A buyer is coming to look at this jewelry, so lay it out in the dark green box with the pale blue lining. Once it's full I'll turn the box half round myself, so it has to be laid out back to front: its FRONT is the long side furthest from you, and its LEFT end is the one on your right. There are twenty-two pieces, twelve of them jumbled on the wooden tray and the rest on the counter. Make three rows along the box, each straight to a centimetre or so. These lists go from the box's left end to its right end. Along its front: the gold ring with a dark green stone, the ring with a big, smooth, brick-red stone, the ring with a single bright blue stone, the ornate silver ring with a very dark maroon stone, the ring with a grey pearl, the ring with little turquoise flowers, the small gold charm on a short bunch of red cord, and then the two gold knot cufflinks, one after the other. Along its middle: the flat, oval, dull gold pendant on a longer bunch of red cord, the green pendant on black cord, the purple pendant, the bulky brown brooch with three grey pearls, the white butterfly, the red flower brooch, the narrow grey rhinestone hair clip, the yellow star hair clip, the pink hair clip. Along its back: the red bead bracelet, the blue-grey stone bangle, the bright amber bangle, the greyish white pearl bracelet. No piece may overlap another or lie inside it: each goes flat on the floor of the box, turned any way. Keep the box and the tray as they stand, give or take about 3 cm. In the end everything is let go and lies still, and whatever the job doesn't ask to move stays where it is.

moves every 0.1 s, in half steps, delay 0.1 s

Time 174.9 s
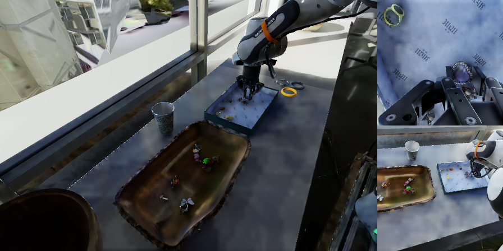C541 R567640459501600498566498425031e607511368

R493516506
R493514506
R493514506
R495512503
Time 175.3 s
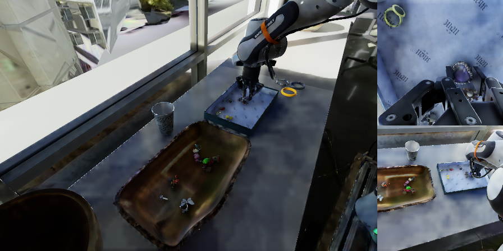C541 R567641459501600499566499425031e607511368

R496508501
hold
hold
hold
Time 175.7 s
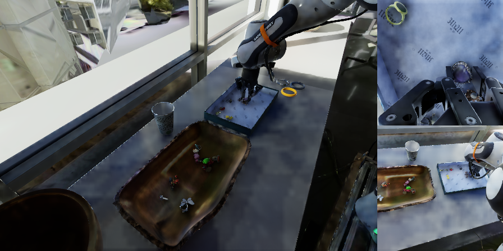C541 R566642459500600500567500425031e607512368

hold
hold
hold
hold
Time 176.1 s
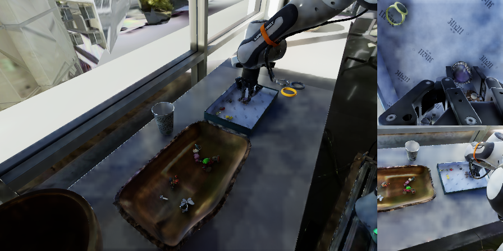C541 R566642459500600500567500425031e607512369

hold
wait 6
R500498498500500500514
R500498498500500500510
R500500498498500500510
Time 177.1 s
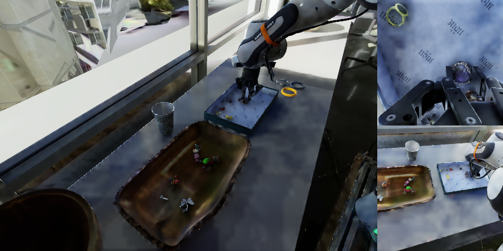C541 R566642460500600500567500425037e607512369

hold
hold
hold
hold
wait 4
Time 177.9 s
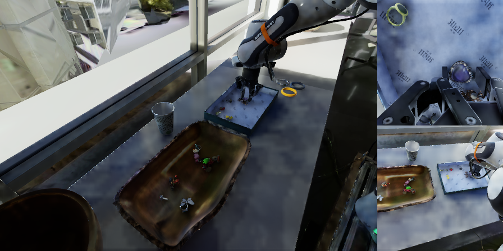C541 R566642460499600500567500425041e607512369

hold
hold
R500474500
R500450500
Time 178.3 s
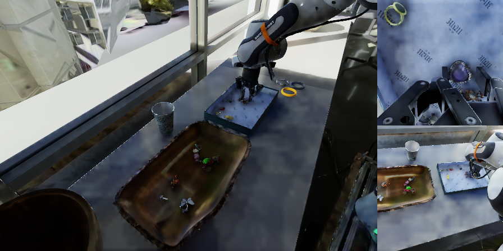C541 R566642459500600499567500425041e607511368

R494432493
R490422484
R480432468501498498500
R472448451501496498500
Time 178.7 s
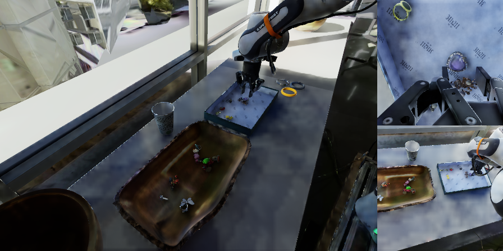C541 R565632458498600499567500426041e609508365

R467464436503496495500
R465476428503496495500
R466480426503496493500
R471482427504496493500
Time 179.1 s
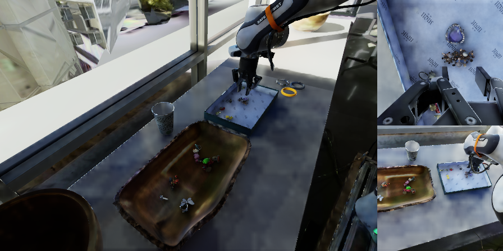C541 R558628451497600498569500428041e610504360

R472482431504496493500
R474484430505496495500
R469484427507496494500
R466486422507494494500
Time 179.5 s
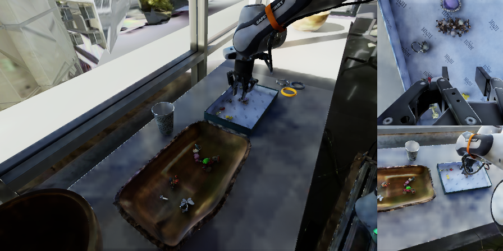C541 R552626440498600497572499431041e610501355

R461486419507494494500
R472488439507496496500
R472490439507496496500
R470492439509496496500
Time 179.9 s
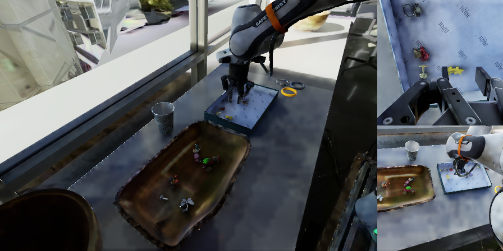C541 R544624428498600496575498434041e610498350

R463492430509496496500
R469494444510498498500
R466494442510496498500
R464494443510496498500
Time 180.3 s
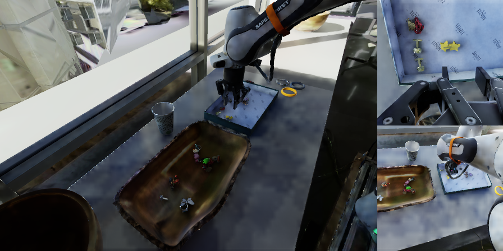C541 R538623418499600495577498436041e610497347

R458494436510496498500
R467496448510496500500
R465496445510496500500
R464496443510496500500
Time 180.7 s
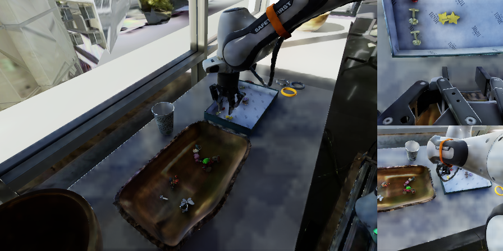C541 R531622407500600495580497439041e610496343

R457496436510496500500
R464498449510496500500
R461498447510496500500
R461500445510496500500
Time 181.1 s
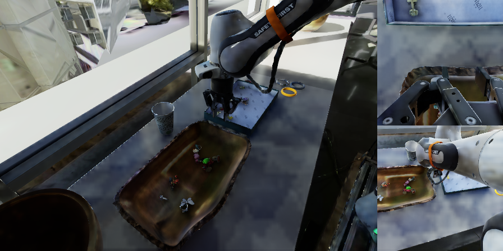C541 R526621398500600495581497442041e609495341

R455500437510496500500
R464500449510496500500
R461500447511496502500
R459500446509496502500
